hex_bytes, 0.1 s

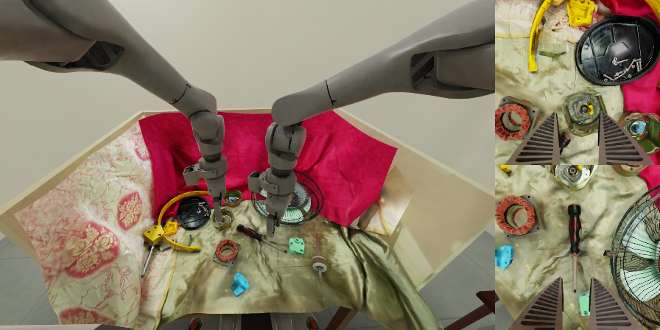R 89 520 404, 0 100 0, 51 0 86, 44. L -111 525 489, 0 100 0, -12 0 99, 65. Base. Camera 614, 0 54 84, 100 0 0

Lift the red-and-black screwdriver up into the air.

800800800800800800A068507D880180E7D873571F800800800
